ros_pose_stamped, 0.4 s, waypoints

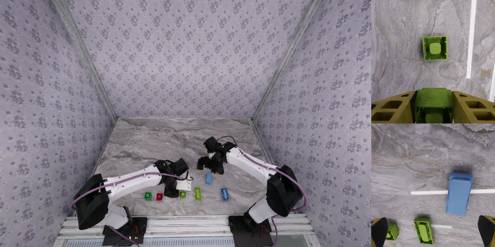R 243 -112 95, 6 22 -97, -12 -97 -23, 83. L 141 66 82, 0 -19 -98, -100 2 0, 31. Camera -119 37 875, 68 -3 -73, -2 -100 3
right_pose: {position: {x: 0.2433, y: -0.1118, z: 0.0951}, orientation: {x: -0.991, y: 0.065, z: -0.023, w: 0.115}}
right_gripper: {position: 0.0834}
left_pose: {position: {x: 0.1407, y: 0.0662, z: 0.0816}, orientation: {x: 0.696, y: -0.712, z: 0.066, w: 0.066}}
left_gripper: {position: 0.0309}

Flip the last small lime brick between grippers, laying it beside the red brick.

right_pose: {position: {x: 0.2266, y: -0.1377, z: 0.0426}, orientation: {x: -0.996, y: 0.089, z: 0.020, w: -0.012}}
right_gripper: {position: 0.0841}
left_pose: {position: {x: 0.1299, y: 0.0855, z: 0.0398}, orientation: {x: 0.716, y: -0.698, z: -0.019, w: -0.003}}
left_gripper: {position: 0.0204}
